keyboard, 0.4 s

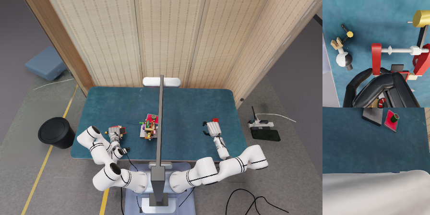R 319 1090 525, -63 71 33, -6 -46 88, 31, tips -25 94 123, -43 119 146, -35 73 84, -48 74 69, -61 80 56. L -328 1217 509, 36 93 8, -23 1 97, 14, tips 25 94 110, 52 112 135, 44 73 82, 57 75 69, 70 80 55. Camera 1303, 1 84 54, 100 -1 0

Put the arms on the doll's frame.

R> z6 L> d30 r78 w22 i4 e13 l4 x14
